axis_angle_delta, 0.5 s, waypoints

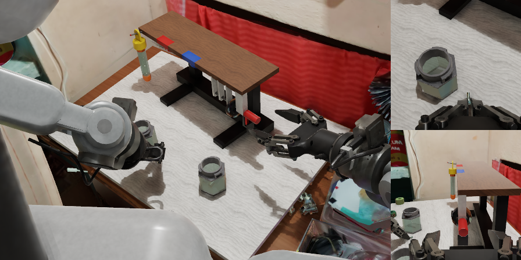R 462 -200 168, 67 70 -26, 72 -69 0, 72. L 481 37 42, 57 -7 -82, -13 -99 0, 7. Camera -123 -199 736, 69 16 -70, 12 -99 -12

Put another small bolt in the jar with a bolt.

right position: 0.0 0.0 0.0; rotation: -0.09 -0.60 -0.79 0.1; gripper: 7.3
left position: 0.2 0.0 9.1; rotation: -0.46 -0.71 -0.54 0.3; gripper: 0.0
